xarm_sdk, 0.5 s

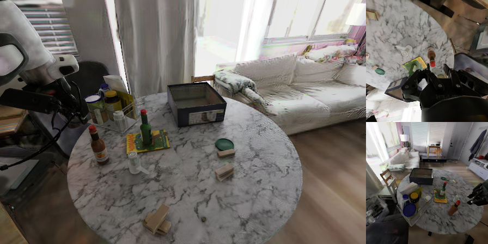R 423 52 236, 24 9 -97, -34 94 0, 50. Camera 217 -514 573, 67 47 -57, 57 -82 1
arm.set_servo_cartesian([422.7, 51.7, 235.7, -180.0, 14.8, -160.3])
arm.set_gripper_position(480)

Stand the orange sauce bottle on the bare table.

arm.set_servo_cartesian([423.7, 49.6, 237.5, -179.7, 15.1, -160.6])
arm.set_gripper_position(473)
